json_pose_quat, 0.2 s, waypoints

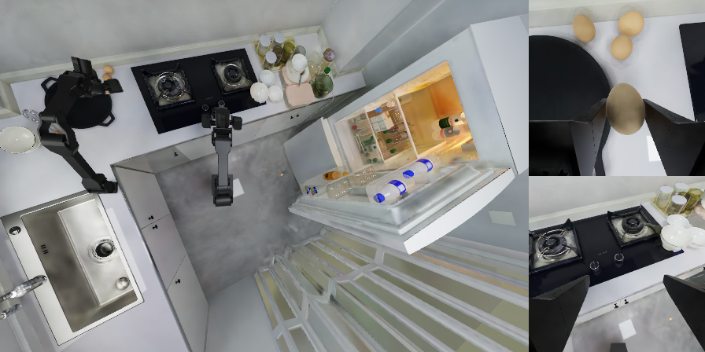R 350 -306 280, 75 -1 -66, 0 -100 1, 86. L 532 300 84, 44 13 -89, 27 -96 -1, 39. Camera -12 -295 1115, 6 -26 -96, -3 -97 26
{"right": {"position": [0.350, -0.306, 0.280], "rotation": [0.004, 0.912, 0.000, 0.411], "gripper": 0.086}, "left": {"position": [0.532, 0.300, 0.084], "rotation": [0.037, -0.964, -0.129, -0.231], "gripper": 0.039}}

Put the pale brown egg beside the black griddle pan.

{"right": {"rotation": [0.004, 0.911, -0.001, 0.412]}, "left": {"position": [0.578, 0.288, 0.060], "rotation": [0.030, -0.967, -0.103, -0.232], "gripper": 0.035}}
